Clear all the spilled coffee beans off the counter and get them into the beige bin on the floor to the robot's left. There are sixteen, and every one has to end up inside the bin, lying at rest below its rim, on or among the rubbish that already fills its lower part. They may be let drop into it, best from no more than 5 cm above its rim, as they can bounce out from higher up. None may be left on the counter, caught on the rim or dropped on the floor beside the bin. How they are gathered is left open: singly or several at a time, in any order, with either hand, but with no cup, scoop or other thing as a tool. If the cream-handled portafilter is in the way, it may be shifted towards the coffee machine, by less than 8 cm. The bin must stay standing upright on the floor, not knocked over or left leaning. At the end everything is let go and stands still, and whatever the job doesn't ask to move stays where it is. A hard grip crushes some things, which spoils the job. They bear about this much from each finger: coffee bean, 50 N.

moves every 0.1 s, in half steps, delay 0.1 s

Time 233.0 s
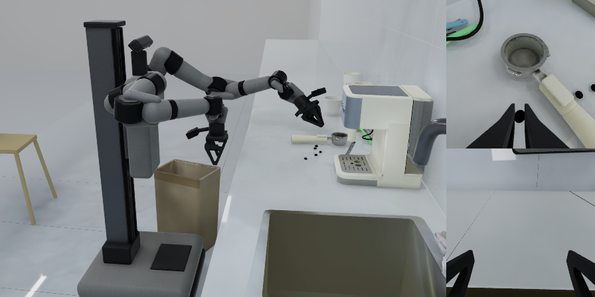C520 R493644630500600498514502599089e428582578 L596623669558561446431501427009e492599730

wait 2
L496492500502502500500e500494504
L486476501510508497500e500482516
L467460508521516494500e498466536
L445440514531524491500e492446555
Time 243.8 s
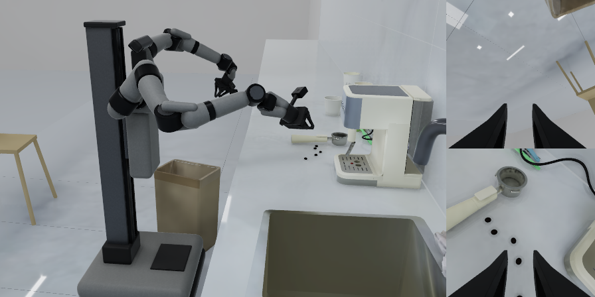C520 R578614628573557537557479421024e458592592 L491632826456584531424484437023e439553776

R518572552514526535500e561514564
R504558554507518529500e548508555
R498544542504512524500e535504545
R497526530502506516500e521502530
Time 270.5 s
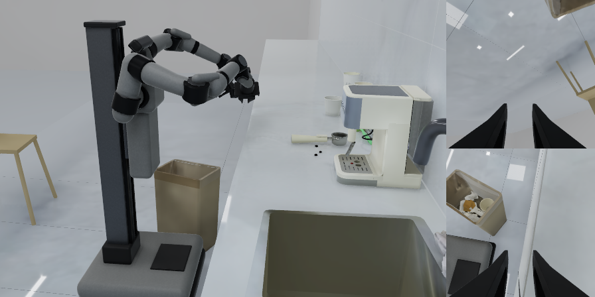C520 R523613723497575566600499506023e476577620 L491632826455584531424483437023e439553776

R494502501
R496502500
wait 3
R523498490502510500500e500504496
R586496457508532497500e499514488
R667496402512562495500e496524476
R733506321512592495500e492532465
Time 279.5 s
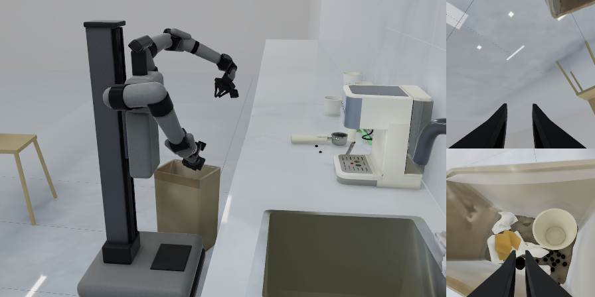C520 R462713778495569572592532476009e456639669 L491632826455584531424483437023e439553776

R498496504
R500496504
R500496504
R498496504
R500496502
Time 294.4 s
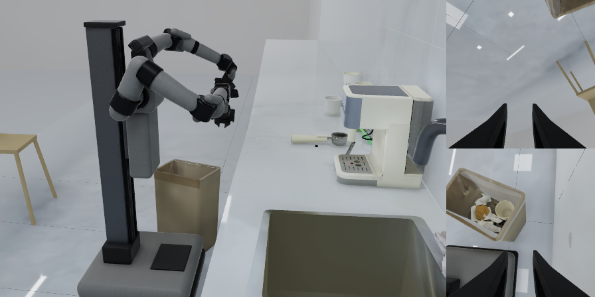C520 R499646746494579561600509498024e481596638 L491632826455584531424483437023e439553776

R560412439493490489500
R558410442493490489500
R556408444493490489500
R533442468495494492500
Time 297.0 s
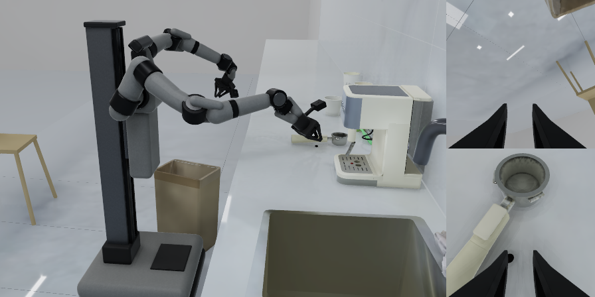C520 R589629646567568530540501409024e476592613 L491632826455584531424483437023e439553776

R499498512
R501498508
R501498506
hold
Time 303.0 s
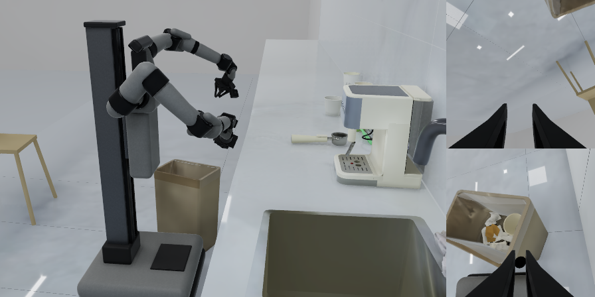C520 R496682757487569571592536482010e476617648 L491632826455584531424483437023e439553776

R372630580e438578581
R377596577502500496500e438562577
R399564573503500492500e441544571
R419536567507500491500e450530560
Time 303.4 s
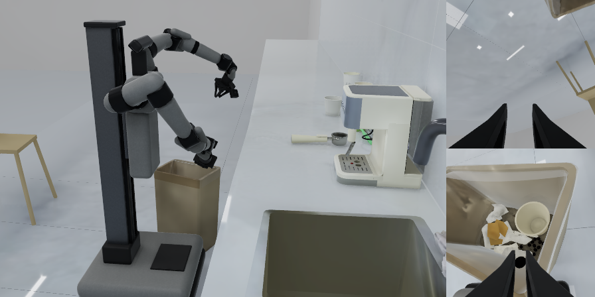C520 R473709769488571570592534481010e465632662 L491632826455584531424483437023e439553776

R445520552505502491500e462518544
R469508533503502494500e477510529
R488498517e489502513
R497496508
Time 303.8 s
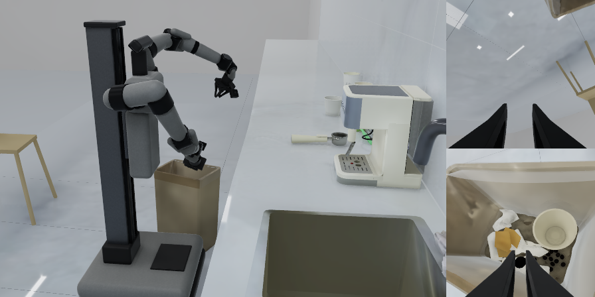C520 R463713778491569572593531481010e458636670 L491632826455584531424483437024e439553776

hold
hold
hold
hold
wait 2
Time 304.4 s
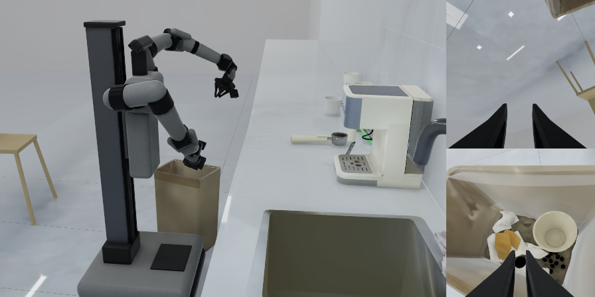C520 R463713778492569572593531481010e458635670 L491632826455584531424483437024e439553776

hold
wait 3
R500476500500500500516
R500450500500500500516
R505426489500498500540
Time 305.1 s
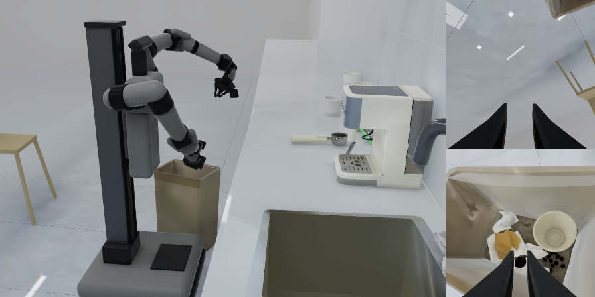C520 R462711778492569572593530481017e459635669 L491632826455584531424483437024e439553776

R516422476500500500540
R522426463498500500537
R520434460496500500519
R518430462498500498507e523488453
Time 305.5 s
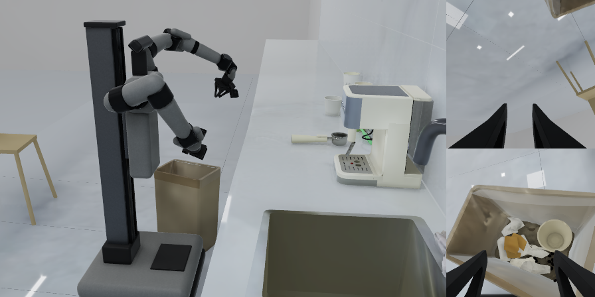C520 R464694775492568573593531482066e465632662 L491632826455584531424483437024e439553776

R517424466e518490456
R510458477
R506492485
R503504492
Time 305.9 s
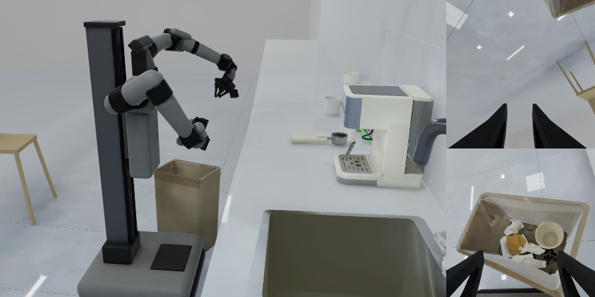C520 R466682772493567573594530482070e468629656 L491632826455584531424483437024e439553776

R501504494
R502502496
R502502496
R500502496
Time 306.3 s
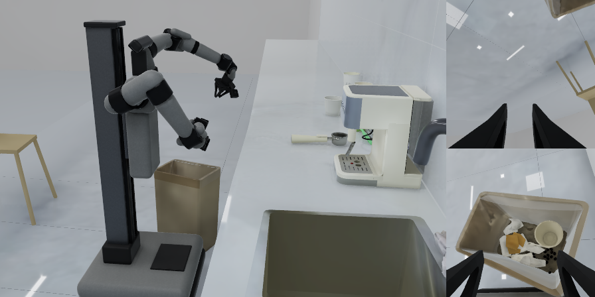C520 R466682771493568573594530482070e468630656 L491632826455584531424483437024e439553776

hold
hold
hold
hold
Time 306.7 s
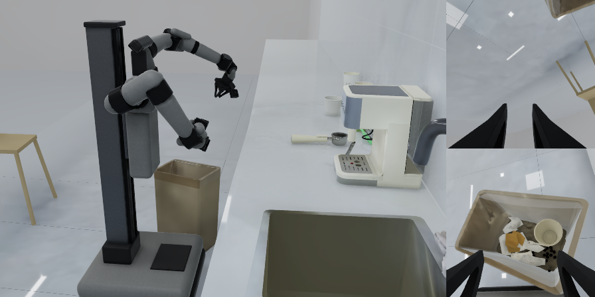C520 R467683771492568573594530481070e468629655 L491632826455584531424483437024e439553776

hold
hold
hold
hold
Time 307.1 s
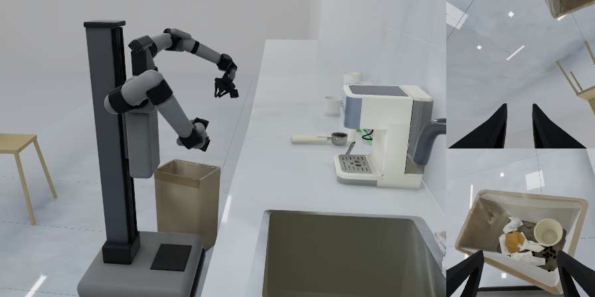C520 R467683771492568573594530481070e468629655 L491632826455584531424483437024e439553776

hold
hold
hold
hold
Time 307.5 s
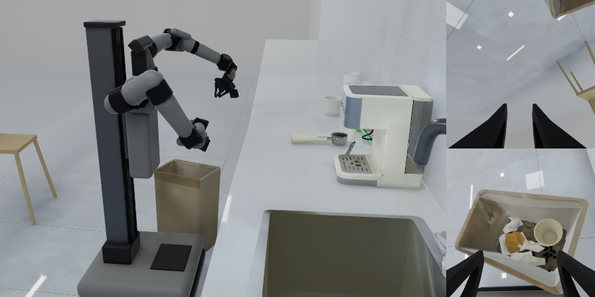C520 R467683771492568573594530481070e468629655 L491632826455584531424483437024e439553776

hold
hold
hold
hold
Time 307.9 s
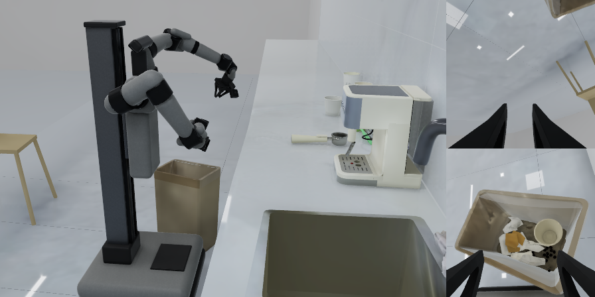C520 R467683771492568573594530481070e468629655 L491632826455584531424483437024e439553776

done
